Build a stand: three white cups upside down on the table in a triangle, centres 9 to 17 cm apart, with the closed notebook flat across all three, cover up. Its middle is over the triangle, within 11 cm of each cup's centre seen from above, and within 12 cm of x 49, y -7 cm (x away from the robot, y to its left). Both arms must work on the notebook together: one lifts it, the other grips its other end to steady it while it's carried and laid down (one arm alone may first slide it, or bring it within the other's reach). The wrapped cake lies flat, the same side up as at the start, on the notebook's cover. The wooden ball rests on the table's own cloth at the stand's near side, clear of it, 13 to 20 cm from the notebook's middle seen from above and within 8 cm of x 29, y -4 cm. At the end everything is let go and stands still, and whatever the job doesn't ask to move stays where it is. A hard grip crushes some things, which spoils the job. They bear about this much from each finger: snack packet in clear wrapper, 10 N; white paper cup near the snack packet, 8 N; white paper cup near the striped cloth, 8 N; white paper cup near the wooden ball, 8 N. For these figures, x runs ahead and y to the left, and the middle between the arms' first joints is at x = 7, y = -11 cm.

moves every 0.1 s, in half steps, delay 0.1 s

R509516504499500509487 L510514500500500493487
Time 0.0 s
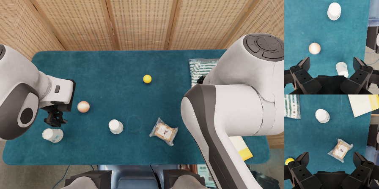C568 R552636293502600502505502400085e554554173 L428640288498600499500499400085e428554171

R517532510498500516487 L521528498500500483487
R538570520498500538490 L545564496499502464491
R552604527496498554500 L562596493499504447500
R567636534495498565500 L579624490498506434500
R574652538493498571500 L587640489498506427500
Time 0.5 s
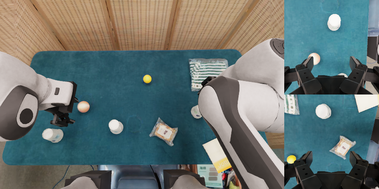C568 R557644296484599502504503400071e557552180 L435647288516599499499499400072e425553173

R574658544493496574500 L593646488498506424500
R575658549492496573500 L593648488498504424500
R580650557494496567500 L586642490496504430500
R583646560492494563500 L576636493497504436500
R571624556492492549500 L556616498498504454500
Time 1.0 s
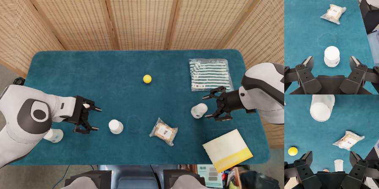C568 R571671301434575502501503400071e565549217 L455672285567574497496500400072e416548195

R559608548491490536500 L535596503498504469500
R538578532494490523500 L517562510497504483500
R521544522498492513500 L507532515500504490500
R507516517500494507500 L502514514501504496500
R499496512503496507500 L503502510
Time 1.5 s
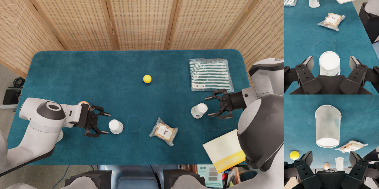C568 R579686306425566496504498400071e564558251 L459684284575566496495499400072e420547217

R496490509503498507500 L505498506
R496492505504500505500 L506498502
R498496503 L504502501
L503504500
hold
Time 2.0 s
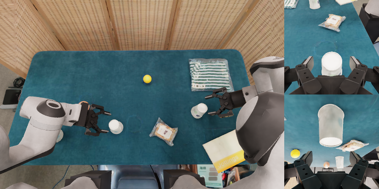C568 R579684307424565496505500400071e564559252 L459684285576565496494500400072e421547219

hold
hold
hold
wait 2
R490516497 L513512499
R480530498 L524526498
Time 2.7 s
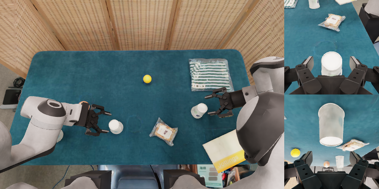C568 R579684308423564497505500400071e564559252 L460684285576565495494500400072e422547220

R461558496 L546552494
R447582494 L561578490
R449584493 L559582490498504503500
R455578490 L547582492496506505500
R469558492 L531564498496506505500
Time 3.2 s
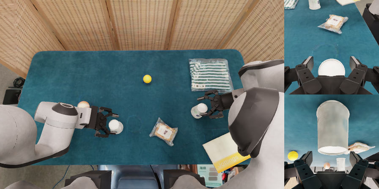C568 R571693308422563497505500400071e563561257 L469692284578563497495501400072e429549229

R479542495 L522548501
R490526497 L513530502
R497516498 L507518500
R500510497501500496478 L503508500499500502478
R500508497501500496478 L501504498500500500478
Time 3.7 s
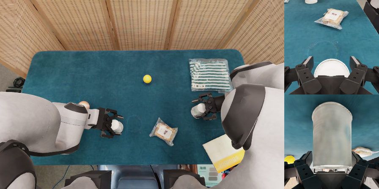C568 R567699307422562496505500400070e562564260 L472699284577564495493500400070e437552238

R500506497501500496481 L502502497500500500483
R500506497501500496490 L502502497500500500492
R498504496 L502502497
R498502496 L501502496
R498486496 L501486496
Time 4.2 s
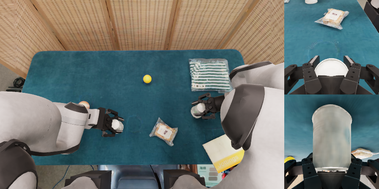C568 R567700308423564497505500400049e562564260 L473699285577564495494500400050e437552238

R499470494 L500472497
R499456494 L498456496
R501442496 L496444495
R504448495 L494450495
R505458494 L490460493
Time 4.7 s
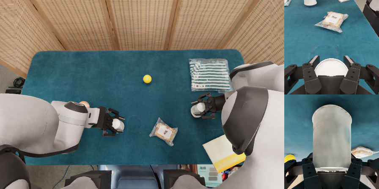C568 R566696308423564498505503400049e561562257 L474695285577563494492500400050e436551235

R505470494493500500500 L487474491
R506480492493500500500 L485484489
R504484495 L484488491498498506500
R502488497 L486490492498498506500
R500492497 L489488495
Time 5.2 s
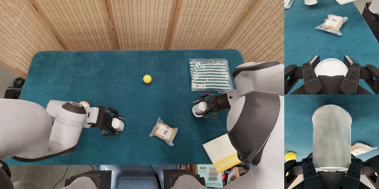C568 R567693307424565497505501400049e562560254 L474693285577564495493500400050e433550232

R498496499 L495488496
L497492498
hold
hold
L500504500
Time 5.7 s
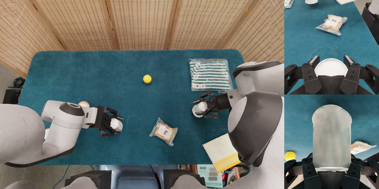C568 R567692307423564496505500400049e562559254 L473691284576564495494500400050e431549228

L499506502
L499506502
L499506502
L499506502
L499506502
L500506500
L502504501
L500504503
L502502504
L502500504
L502500504
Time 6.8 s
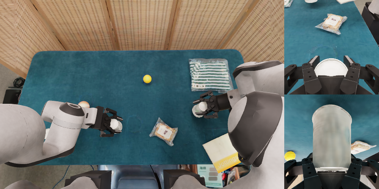C568 R567692307423564496505500400049e562559254 L472692284576565495494500400050e431549229

L503498502
hold
hold
hold
hold
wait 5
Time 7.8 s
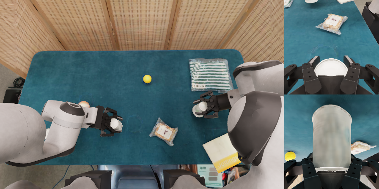C568 R567692307423564496505500400049e562559254 L473692284576565495493500400050e432549230

hold
L516498516498502499500
L529498531498504499500
L556500560498508499500
L577506585497510500500
L572528579496508502500
L558552564496504502500
L532560538493500503500
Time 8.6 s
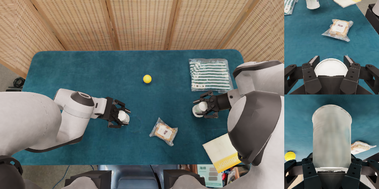C568 R567692307423564496505500400049e562560254 L484692295576564491486502401050e438552236

L512556521494498501500
L500538507497498500535
L496518499498498499535
L497504500500496497531
L500498503502496497522
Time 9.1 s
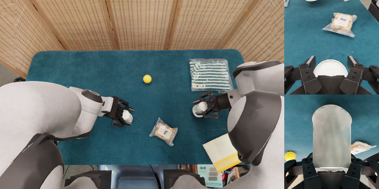C568 R567692307423564496505500400049e562560254 L485699296575565488485499401072e444556243

L499496504502496497513
L499496504
L498496503
L498496503
L499496502
